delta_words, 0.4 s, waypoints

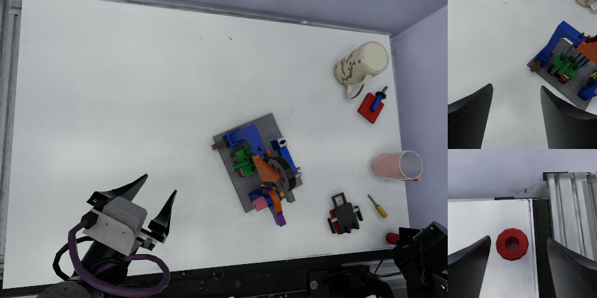R 696 622 -184, 88 47 -3, -4 -1 -100, 62. L -6 452 -10, 48 20 86, 88 -19 -44, 53. Camera 700, 23 97 12, 97 -23 0

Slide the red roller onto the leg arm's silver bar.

R left 1 down 3 away 6 tipaway 1 ccw 2 tipleft 1 open 1 L right 0 open 1
